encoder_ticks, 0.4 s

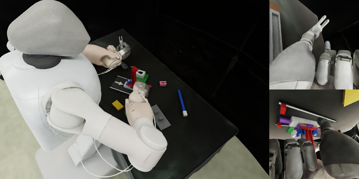R joints 67 -58 -14 110 -114 -14 -20, 386 -65 67, 16 38 -91, -92 -28 -28, 58, tips -54 -63 201, -50 -133 201, -22 -78 97, -3 -80 91, 16 -85 80. L joints 49 -37 16 76 145 50 -7, 559 318 95, 49 87 2, 87 -49 3, 32, tips -44 77 196, -43 117 196, -25 78 97, -3 80 93, 15 86 83. Camera -18 -594 950, 36 49 -79, 80 -61 -1
2815,1390,1894,3305,754,1891,1818,58,-54,-63,201,-50,-133,201,-22,-78,97,-3,-80,91,16,-85,80,2602,1630,2226,2918,3701,2614,1970,32,-44,77,196,-43,117,196,-25,78,97,-3,80,93,15,86,83

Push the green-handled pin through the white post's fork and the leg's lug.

2815,1390,1894,3305,754,1891,1818,60,-54,-64,201,-50,-132,201,-22,-78,97,-3,-80,91,16,-85,80,2601,1638,2227,2912,3731,2632,1968,34,-44,78,196,-43,117,196,-25,78,97,-3,80,93,15,86,83
